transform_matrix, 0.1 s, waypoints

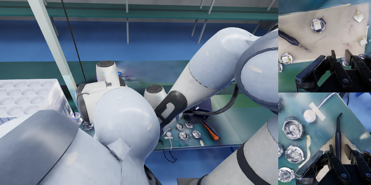R 301 -100 19, -6 -7 -100, -78 62 0, 34. L 370 119 104, 0 0 -100, 3 100 0, 30. Camera -87 10 742, 71 -4 -70, -2 -100 4
right matrix: -0.618 -0.784 -0.057 0.301 -0.781 0.620 -0.072 -0.100 0.092 0.000 -0.996 0.019; gripper: 0.034
left matrix: -0.999 0.034 0.003 0.370 0.034 0.999 -0.002 0.119 -0.003 -0.002 -1.000 0.104; gripper: 0.030

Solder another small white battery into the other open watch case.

right matrix: -0.613 -0.788 -0.065 0.299 -0.784 0.616 -0.076 -0.120 0.100 0.004 -0.995 0.076
left matrix: -0.999 0.034 0.001 0.370 0.034 0.999 0.003 0.120 0.000 0.003 -1.000 0.104
